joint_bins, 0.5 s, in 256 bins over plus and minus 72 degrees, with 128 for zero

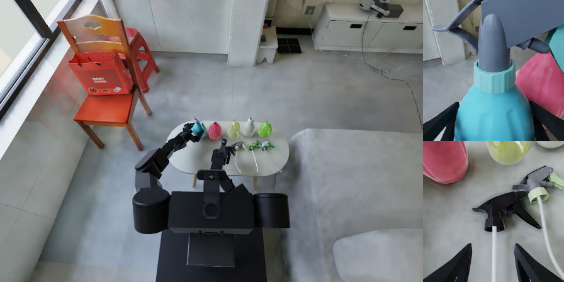R joints -12 -4 36 -86 6 -50 64, 439 -64 65, 61 -17 -78, -26 -97 1, 47. L joints 43 -18 -61 39 43 -22 23, 617 90 86, 73 -67 -11, -67 -74 2, 77. Camera -168 -9 1261, 50 1 -86, 1 -100 -1

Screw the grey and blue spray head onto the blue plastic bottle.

128 128 129 128 128 127 128 122 128 128 128 128 129 127 128 255
